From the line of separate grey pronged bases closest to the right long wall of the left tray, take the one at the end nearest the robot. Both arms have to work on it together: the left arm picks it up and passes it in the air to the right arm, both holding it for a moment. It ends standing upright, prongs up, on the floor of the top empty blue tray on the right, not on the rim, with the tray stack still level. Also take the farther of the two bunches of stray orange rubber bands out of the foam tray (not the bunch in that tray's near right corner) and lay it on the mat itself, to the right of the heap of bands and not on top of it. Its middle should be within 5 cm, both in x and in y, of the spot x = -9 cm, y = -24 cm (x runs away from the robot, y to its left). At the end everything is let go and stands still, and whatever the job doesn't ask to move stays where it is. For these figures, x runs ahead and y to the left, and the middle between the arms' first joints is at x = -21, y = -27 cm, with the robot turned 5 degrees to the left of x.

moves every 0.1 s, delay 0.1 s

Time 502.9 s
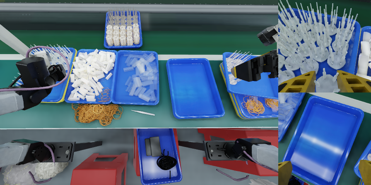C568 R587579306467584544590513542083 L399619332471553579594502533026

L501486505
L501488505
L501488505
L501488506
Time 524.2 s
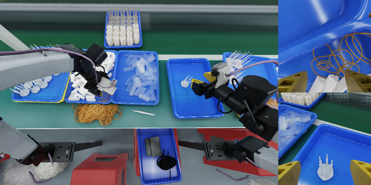C568 R566606312460542582590500544061 L457635309514599494458500409048

R501490500 L501508498
R501490501 L501508498
R500489501 L501507498
R500488501 L500504499
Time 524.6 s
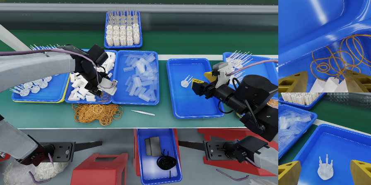C568 R566606312460542581590500544061 L457637308514599493458500409048

R500489501
R500493501
hold
hold
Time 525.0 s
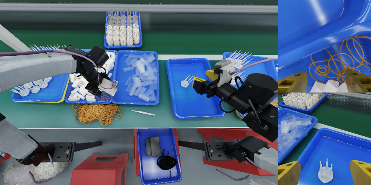C568 R566603312459540582590500544061 L457638308513599493458499409048

hold
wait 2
L500502500
L500505500
L500507500
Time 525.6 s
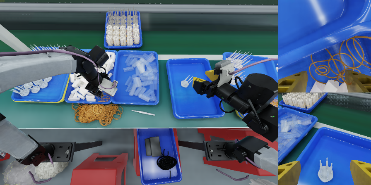C568 R566603312459541582590500544061 L457638308514599493458499409048

L500509500
L500509501
L500509501
L500509501
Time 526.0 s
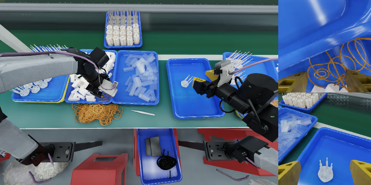C568 R566603312459541582590500544061 L457640308513599493458499409048

L500509501
L500508500500500500495
L500500500500500500495
L500500500500500500494
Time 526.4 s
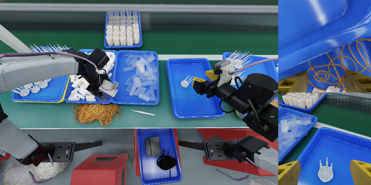C568 R566603312459541582590500544061 L457641308514599493458499409045

L499500499500500500494
L500500500500500500494
L500500500500500500494
L500500499500500500494
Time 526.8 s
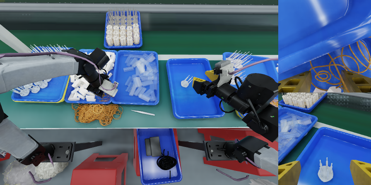C568 R566603312459541582590500544061 L457641309514599493458500409037

L500500499500500500494
L500500499500500500494
L499500499499500500494
L499500499499500500494
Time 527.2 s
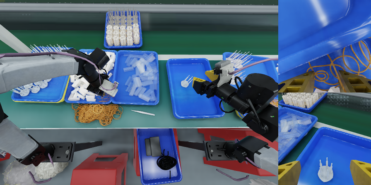C568 R566603312459541582590500544061 L457641309514599494458500409029

L499500499499500501495
L499500499499500501495
L499500499499500501507
hold
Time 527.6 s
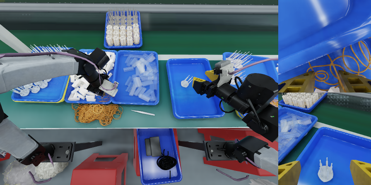C568 R566603312459541582590500544061 L457641309514599494458500409029

hold
hold
hold
hold
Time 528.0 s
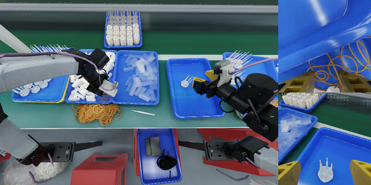C568 R566603312459541582590500544061 L457641308514599493458499409029

hold
L501500502
L501500502
L501500502
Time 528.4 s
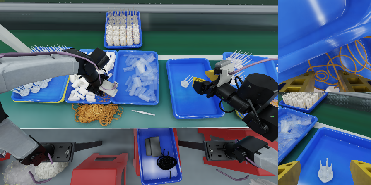C568 R566603312459541582590500544061 L457641308513599492458498409029

L501500502
L501500502
hold
L501500502
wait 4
L500487502
L499474501
L498455502
L495441500
L494450497
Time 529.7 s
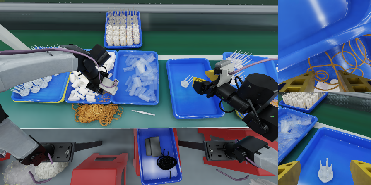C568 R566603312459541582590500544061 L458636310513599492458498409029

L493464494
L492482491
L493490492
L495490495
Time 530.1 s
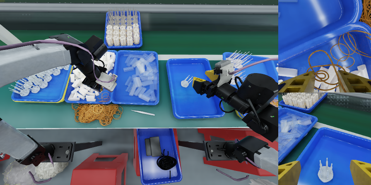C568 R566603312459541582590500544061 L458627309513599492458499409029

L496490497
L496490498
L498491499
L499495500
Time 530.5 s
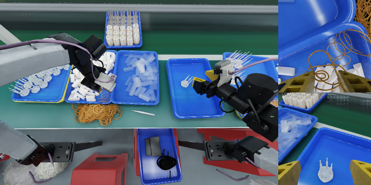C568 R566603312459541582590500544061 L457626308513599492458498409029

hold
hold
L499502500
L499502500
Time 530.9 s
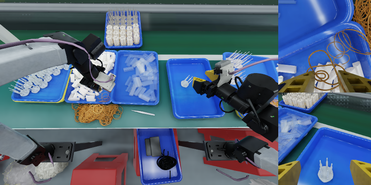C568 R566603312459541582590500544061 L457624308514599493458499409029

L499502500
L499502500
hold
hold
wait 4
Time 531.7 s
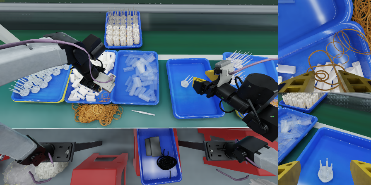C568 R566603312459541582590500544061 L457625308513599492457499410029

hold
L510494491
L520489482
L527483474
L533484467
L534486466
L533490468501497499500
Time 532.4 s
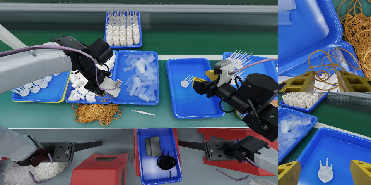C568 R566603312459541582590500544061 L465622301513599492455499411029

L532494469500496499500
L533496469500495499500
L533497470500495499500
L534498469501495499500
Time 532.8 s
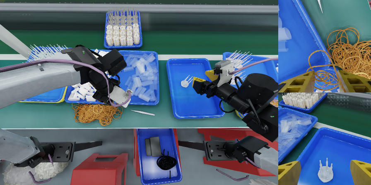C568 R566603312459541582590500544061 L475621290512599492454498411029

L535498470501496499500
L536499471501496499500
L538502473501496499500
L540506474501495499500
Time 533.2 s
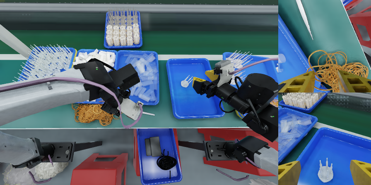C568 R566603312459541582590500544061 L484621279512599492454499411029

L538510475500495500500
L528523483500495500500
L520533492500496499500
L513542497501496499500
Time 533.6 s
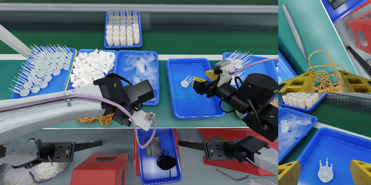C568 R566603312459541582590500544061 L493625271512599492455499411029

L509542499501497500500
L509538500
L510528502501498498500
L510522501501498498500
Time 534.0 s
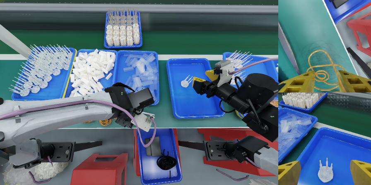C568 R566603312459541582590500544061 L493636271511599493457498410029

L508517500
L507515499
L504512499
L503510498
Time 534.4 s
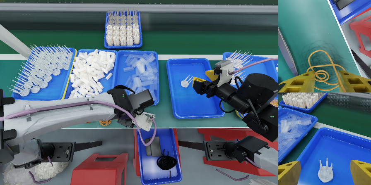C568 R566603312459541582590500544061 L495639271513599494457500410029

L502509498500499501517
L502509498500499501517
L502508498499499501510
L502508497
